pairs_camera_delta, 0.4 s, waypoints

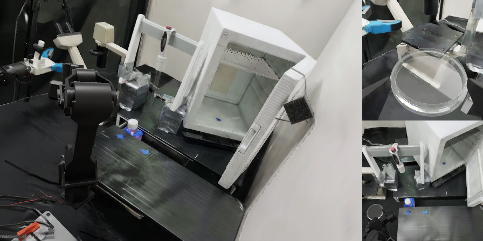R -353 -102 881, -20 -23 95, 96 17 24, 82. Camera 616, 28 -79 -54

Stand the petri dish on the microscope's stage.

position x=-17 y=-67 z=+96 rotation rx=-1.8 ry=+5.3 rz=+3.4 grip=-4
